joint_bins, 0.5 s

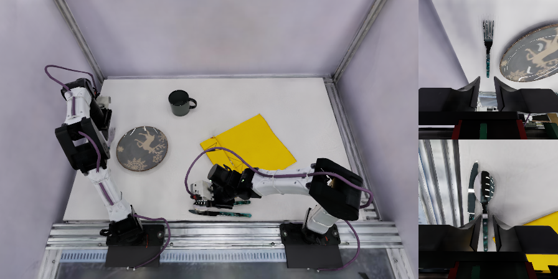R joints 66 94 47 -16 -13 -25, 113 12 19, -2 51 -86, 100 7 2, 30. L joints 22 123 109 -73 -2 22, 362 473 93, 3 6 -100, 0 -100 -6, 36. Camera -169 26 956, 51 2 -86, 0 -100 -2

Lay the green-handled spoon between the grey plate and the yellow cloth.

128 128 128 127 128 128 84 131 95 93 131 135 124 105
